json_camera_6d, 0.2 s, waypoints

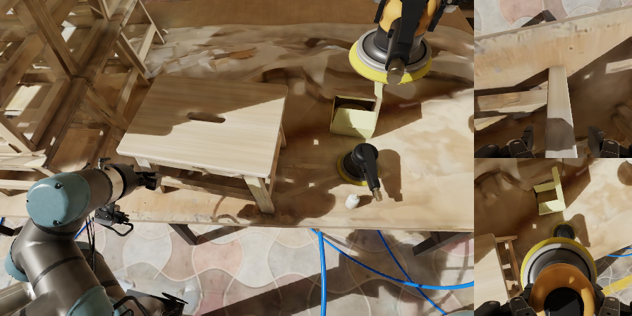R 243 -200 393, 11 54 84, 88 33 -33, 67. L -243 36 710, 9 -9 99, -97 -22 7, 65. Camera 761, -11 -53 -84
{"right": {"position": [0.243, -0.200, 0.393], "rotation": [0.458, -0.776, 0.434, 0.882, 0.333, -0.334], "gripper": 0.067}, "left": {"position": [-0.243, 0.036, 0.710], "rotation": [-0.217, 0.970, 0.110, -0.972, -0.225, 0.065], "gripper": 0.065}}

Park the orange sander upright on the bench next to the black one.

{"right": {"position": [0.297, -0.195, 0.465], "rotation": [0.408, -0.798, 0.444, 0.906, 0.292, -0.306], "gripper": 0.027}, "left": {"position": [-0.243, 0.036, 0.710], "rotation": [-0.217, 0.970, 0.110, -0.972, -0.225, 0.065], "gripper": 0.066}}
